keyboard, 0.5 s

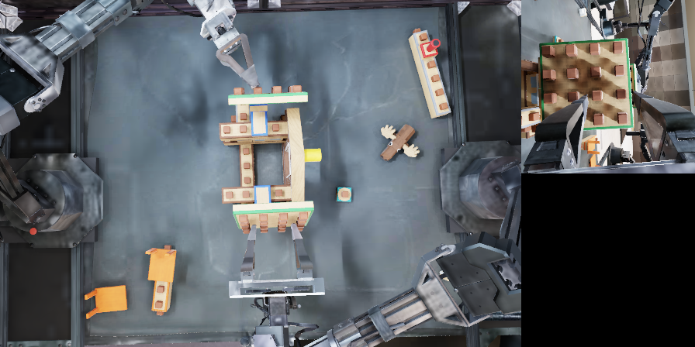R 18 641 -53, -3 26 97, 100 0 4, 57. L -18 622 195, 59 24 -77, 2 -96 -28, 57. Camera 856, -1 100 7, 100 1 0

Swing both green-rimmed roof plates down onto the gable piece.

R> f2 w4 L> d3 f2 s3
